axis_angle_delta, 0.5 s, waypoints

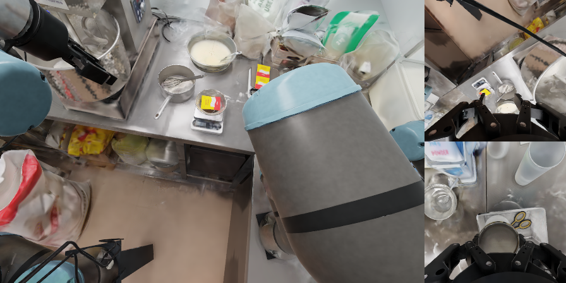R 159 -599 147, 1 -1 -100, -94 34 -1, 84. L 433 151 371, 25 -36 -90, 82 57 0, 68. Camera 57 -2 740, 40 -16 -90, -18 -98 10

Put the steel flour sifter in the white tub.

right position: 0.1 0.1 -4.9; rotation: 0.99 0.06 0.14 0.2; gripper: 4.3
left position: 0.0 0.0 0.0
